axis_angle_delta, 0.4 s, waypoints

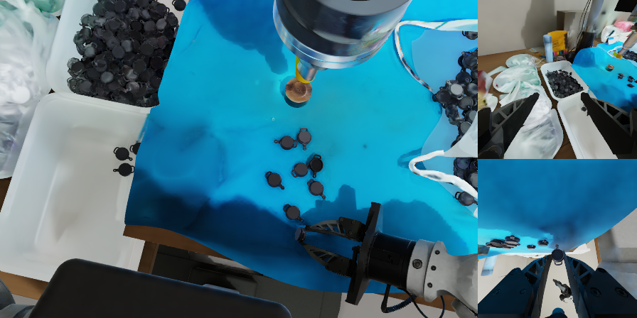R 177 -127 34, 9 86 -51, -99 10 -1, 24. L 254 408 217, 75 -31 -59, -37 -93 2, 82. Camera 116 -31 740, 22 5 -97, 22 -98 0

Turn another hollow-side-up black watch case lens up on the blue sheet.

right position: -0.1 -1.5 -0.9; rotation: -0.90 0.43 -0.01 1.0; gripper: 2.2
